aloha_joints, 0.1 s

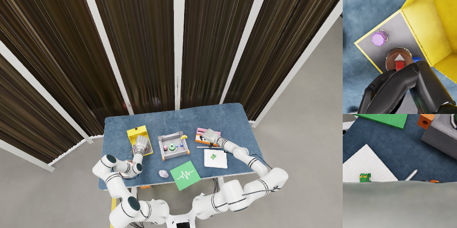R joints 14 -78 62 -94 -76 -13 -47, 413 -236 106, -23 29 -93, 79 61 0, 61, tips -22 88 121, -35 137 137, -30 86 77, -42 85 60, -61 80 54. L joints -61 -85 -4 -94 19 63 66, 464 222 57, 3 -1 -100, 94 -34 4, 12, tips 8 95 106, 32 110 138, 31 83 84, 45 84 68, 61 80 58. Camera -95 34 1296, 55 -3 -83, -10 -99 -3
[-1.058, -1.481, -0.062, -1.648, 0.338, 1.102, 1.154, 0.11, 0.008, 0.095, 0.106, 0.032, 0.110, 0.138, 0.031, 0.083, 0.084, 0.045, 0.084, 0.068, 0.061, 0.080, 0.058, 0.237, -1.364, 1.082, -1.646, -1.331, -0.225, -0.816, 0.58, -0.022, 0.088, 0.121, -0.035, 0.137, 0.137, -0.030, 0.086, 0.077, -0.042, 0.085, 0.060, -0.061, 0.080, 0.054]

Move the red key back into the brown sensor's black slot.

[-1.052, -1.479, -0.055, -1.647, 0.356, 1.095, 1.148, 0.26, 0.008, 0.095, 0.106, 0.032, 0.109, 0.138, 0.031, 0.083, 0.084, 0.045, 0.084, 0.068, 0.061, 0.081, 0.057, 0.237, -1.364, 1.082, -1.646, -1.331, -0.225, -0.816, 0.65, -0.022, 0.088, 0.120, -0.035, 0.137, 0.137, -0.030, 0.086, 0.077, -0.042, 0.086, 0.060, -0.061, 0.080, 0.054]
